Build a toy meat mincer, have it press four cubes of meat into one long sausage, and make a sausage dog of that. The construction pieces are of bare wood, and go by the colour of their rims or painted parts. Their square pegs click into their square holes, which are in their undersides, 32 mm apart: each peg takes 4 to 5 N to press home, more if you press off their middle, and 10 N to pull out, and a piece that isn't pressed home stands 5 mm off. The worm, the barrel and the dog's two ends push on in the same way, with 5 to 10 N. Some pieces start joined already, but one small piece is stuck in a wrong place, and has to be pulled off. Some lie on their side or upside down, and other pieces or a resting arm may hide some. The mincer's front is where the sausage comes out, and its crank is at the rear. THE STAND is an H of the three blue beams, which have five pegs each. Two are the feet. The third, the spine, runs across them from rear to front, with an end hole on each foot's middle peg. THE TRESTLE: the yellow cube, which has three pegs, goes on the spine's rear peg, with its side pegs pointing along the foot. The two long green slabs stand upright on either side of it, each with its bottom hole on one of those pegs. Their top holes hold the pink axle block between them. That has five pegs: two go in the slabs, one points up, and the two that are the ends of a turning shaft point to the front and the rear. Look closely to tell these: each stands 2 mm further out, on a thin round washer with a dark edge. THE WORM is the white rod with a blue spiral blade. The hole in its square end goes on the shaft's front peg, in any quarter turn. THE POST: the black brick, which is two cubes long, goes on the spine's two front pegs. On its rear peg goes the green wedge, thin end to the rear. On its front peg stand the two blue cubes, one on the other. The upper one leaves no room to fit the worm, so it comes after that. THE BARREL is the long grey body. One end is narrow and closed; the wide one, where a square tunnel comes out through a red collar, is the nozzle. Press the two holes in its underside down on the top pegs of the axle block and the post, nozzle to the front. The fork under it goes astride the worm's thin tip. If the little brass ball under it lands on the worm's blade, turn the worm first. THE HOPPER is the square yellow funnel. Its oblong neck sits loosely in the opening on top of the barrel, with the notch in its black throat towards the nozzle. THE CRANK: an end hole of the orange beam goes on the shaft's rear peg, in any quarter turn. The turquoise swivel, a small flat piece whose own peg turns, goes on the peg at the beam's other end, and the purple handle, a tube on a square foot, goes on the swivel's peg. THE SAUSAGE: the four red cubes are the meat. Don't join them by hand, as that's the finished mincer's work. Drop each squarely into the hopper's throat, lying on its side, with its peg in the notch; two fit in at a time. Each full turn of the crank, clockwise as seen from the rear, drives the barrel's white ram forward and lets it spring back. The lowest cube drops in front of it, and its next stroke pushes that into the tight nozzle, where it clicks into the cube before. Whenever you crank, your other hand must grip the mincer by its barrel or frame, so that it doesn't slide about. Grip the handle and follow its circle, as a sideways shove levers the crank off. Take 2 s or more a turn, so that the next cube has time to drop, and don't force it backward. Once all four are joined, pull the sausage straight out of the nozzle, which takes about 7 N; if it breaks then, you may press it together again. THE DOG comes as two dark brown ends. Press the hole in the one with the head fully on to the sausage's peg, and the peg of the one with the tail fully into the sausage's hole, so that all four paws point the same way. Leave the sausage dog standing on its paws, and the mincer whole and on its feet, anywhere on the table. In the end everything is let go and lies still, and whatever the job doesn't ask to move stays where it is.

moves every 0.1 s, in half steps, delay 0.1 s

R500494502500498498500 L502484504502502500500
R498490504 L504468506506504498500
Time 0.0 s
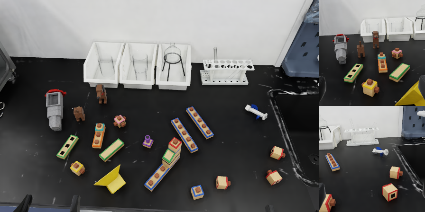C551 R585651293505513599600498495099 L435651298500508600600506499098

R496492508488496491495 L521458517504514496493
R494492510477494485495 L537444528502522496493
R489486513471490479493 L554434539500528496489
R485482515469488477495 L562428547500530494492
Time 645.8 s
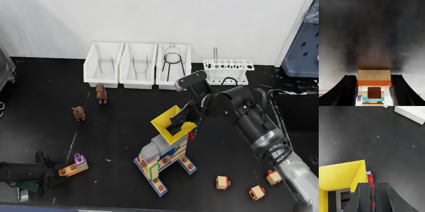C551 R520629354468579553584498554000 L421689332563571532454500589031

R502496498
R502496498
R502496498
R502496498
R502496498
R502496498
R502496498
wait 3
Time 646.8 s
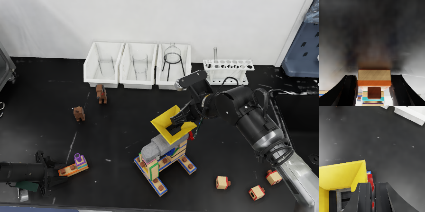C551 R521629354468578553584497554000 L421689332563571532454500589031

hold
R502504500
R500506500
R500508502
R500510504
R500510506
R500512508
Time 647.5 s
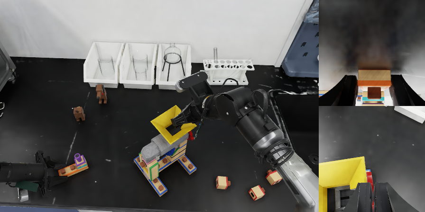C551 R521630353469579553584497554000 L421689332563571532454500589031

R500512508
R500510508
R500510508
R500512508
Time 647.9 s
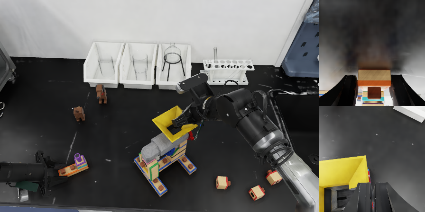C551 R522632354469579553584497554000 L421689332563571532454500589031

R498514508
R498514506
R498514504
R496514502
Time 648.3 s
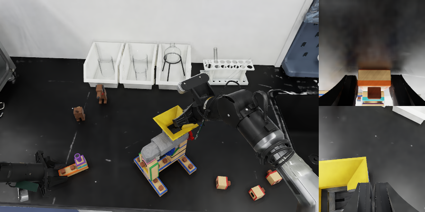C551 R522632355468578554584497554000 L421689332563571532454500589031

R496514502
R496512502
R496512502
R496512502
R496514502
R496514502
R496512502
R496512502
R496512500
R496512500
R496512502
R496512502
R496512500
R496512500
R494510500
R494508498
R492506498
R492506496
R490502496
R490500494
R490496494
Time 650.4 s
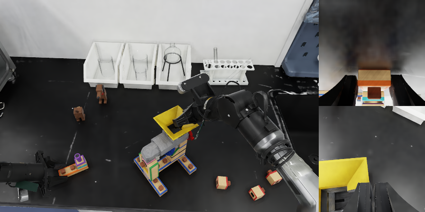C551 R522632354468578554584497554000 L421689332563571532454500589031

R492494496
R492490498
R494484500
R494478502
